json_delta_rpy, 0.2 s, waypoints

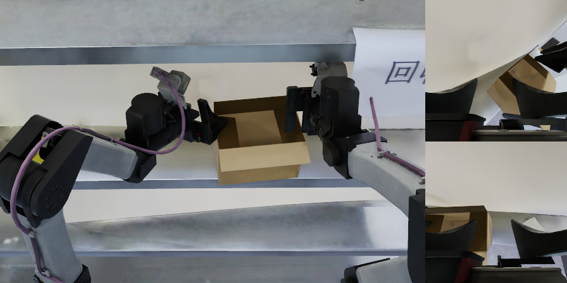R 384 -208 162, 92 8 -37, 7 -100 -2, 87. L 399 15 131, 74 -66 -14, -59 -74 32, 87. Camera -261 -12 850, 63 2 -77, 0 -100 -2

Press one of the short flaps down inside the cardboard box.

{"right": {"position": {"x": 4.1, "y": 1.5, "z": -16.0}, "rotation": {"roll": -1.7, "pitch": 3.8, "yaw": 1.5}}, "left": {"position": {"x": -7.2, "y": 7.9, "z": -28.2}, "rotation": {"roll": 2.9, "pitch": 2.9, "yaw": 0.8}}}
